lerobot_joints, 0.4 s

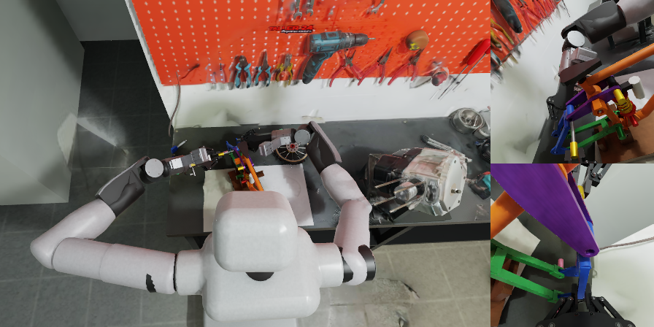R joints 48 25 -47 -60 3 -35 54, 532 26 122, 14 92 -36, 69 17 70, 9. L joints -76 76 95 -115 -43 -1 -23, 437 111 190, 45 -77 -46, -86 -25 -44, 11. Camera -117 42 1152, 47 -3 -88, -5 -100 1
{"right_j1.pos": 47.8, "right_j2.pos": 24.9, "right_j3.pos": -47.4, "right_j4.pos": -59.6, "right_j5.pos": 3.3, "right_j6.pos": -35.2, "right_j7.pos": 53.8, "right_grip.pos": 13, "left_j1.pos": -76.4, "left_j2.pos": 76.5, "left_j3.pos": 94.9, "left_j4.pos": -115.1, "left_j5.pos": -42.6, "left_j6.pos": -0.6, "left_j7.pos": -22.7, "left_grip.pos": 15}

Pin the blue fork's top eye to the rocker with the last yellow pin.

{"right_j1.pos": 47.8, "right_j2.pos": 24.9, "right_j3.pos": -47.4, "right_j4.pos": -59.7, "right_j5.pos": 3.3, "right_j6.pos": -35.0, "right_j7.pos": 53.8, "right_grip.pos": 0, "left_j1.pos": -75.1, "left_j2.pos": 76.4, "left_j3.pos": 95.2, "left_j4.pos": -114.7, "left_j5.pos": -43.1, "left_j6.pos": -3.0, "left_j7.pos": -20.9, "left_grip.pos": 0}
